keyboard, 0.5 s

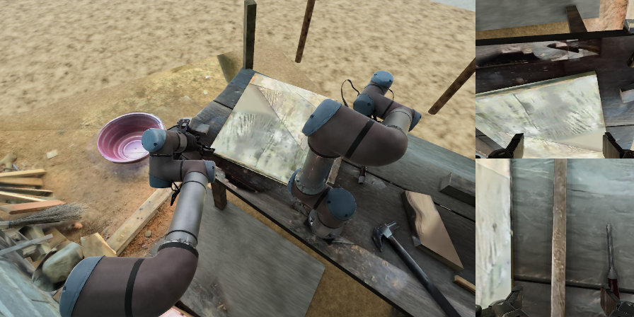R 556 933 790, -1 100 -1, 89 0 -45, 87. L -136 858 650, 45 74 50, -74 0 67, 87. Camera 1102, 0 83 56, 100 0 0

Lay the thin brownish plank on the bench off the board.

R> f1
